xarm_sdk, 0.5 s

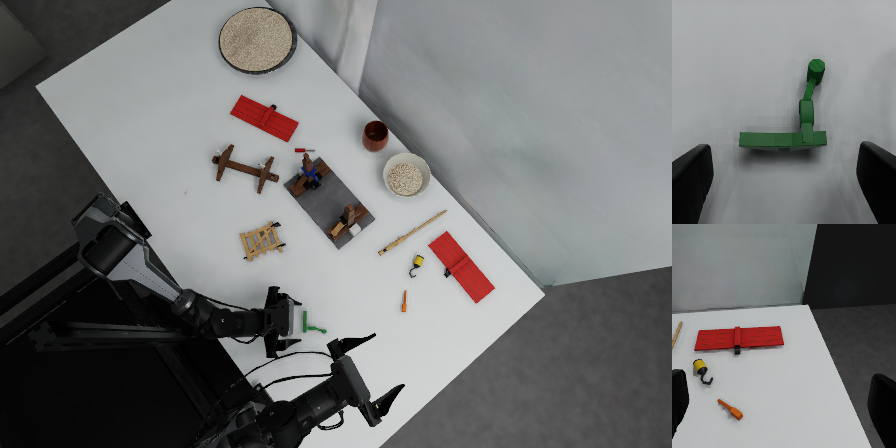R 299 -369 269, 91 -17 -38, -18 -98 1, 99. L 205 -184 37, 51 -41 -76, -63 -77 -1, 80. Camera 259 -277 1132, 16 20 -97, 77 -64 0
right.set_servo_cartesian([298.8, -369.4, 268.6, 178.7, -67.7, -9.3])
right.set_gripper_position(847)
left.set_servo_cartesian([205.0, -183.6, 36.6, -179.6, -40.5, -39.5])
left.set_gripper_position(680)

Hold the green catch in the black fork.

right.set_servo_cartesian([298.8, -369.4, 268.5, 178.6, -67.7, -9.2])
right.set_gripper_position(850)
left.set_servo_cartesian([215.1, -191.9, 20.5, -180.1, -40.2, -38.8])
left.set_gripper_position(684)
